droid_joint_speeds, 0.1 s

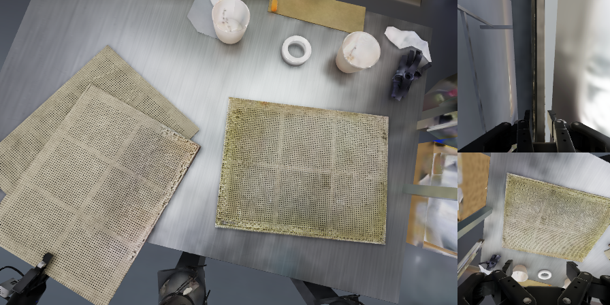R joints 44 -127 110 -95 -71 -41, 372 -228 423, 47 13 -87, -29 96 -2, 88. L joints 170 -39 94 -55 -155 -91, 51 734 13, 95 -31 0, 0 0 100, 31. Camera 435 231 686, 12 -2 -99, 20 -98 4

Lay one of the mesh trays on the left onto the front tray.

[0.00, 0.00, 0.00, 0.00, 0.00, 0.00, 0.00, 0.00, 0.00, 0.00, 0.00, 0.00, 0.00, 1.00]
